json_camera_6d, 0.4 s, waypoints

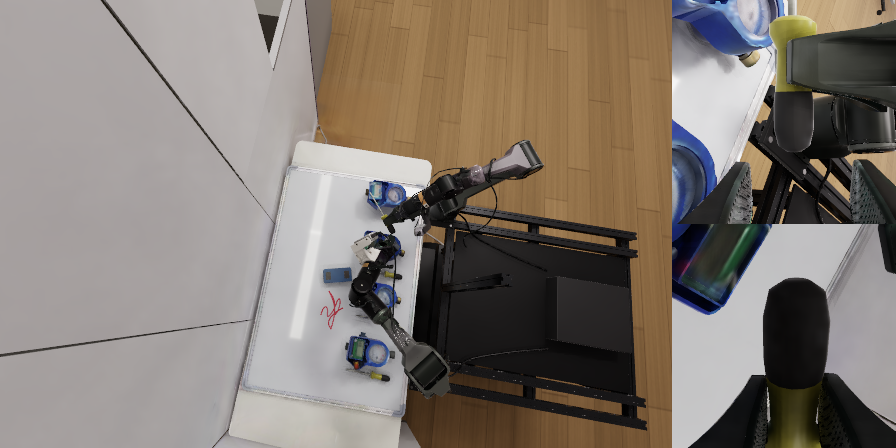R 179 -10 1093, -72 46 51, -47 21 -85, 19. L 165 55 1054, 45 -60 67, 56 -39 -73, 38. Camera 1288, 0 -24 -97
{"right": {"position": [0.179, -0.010, 1.093], "rotation": [0.500, 0.864, -0.066, -0.475, 0.210, -0.855], "gripper": 0.019}, "left": {"position": [0.165, 0.055, 1.054], "rotation": [-0.699, -0.697, -0.158, 0.558, -0.395, -0.730], "gripper": 0.038}}

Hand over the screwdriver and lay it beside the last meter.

{"right": {"position": [0.178, -0.008, 1.085], "rotation": [0.506, 0.860, -0.061, -0.449, 0.202, -0.871], "gripper": 0.000}, "left": {"position": [0.165, 0.055, 1.054], "rotation": [-0.699, -0.698, -0.159, 0.559, -0.393, -0.730], "gripper": 0.038}}
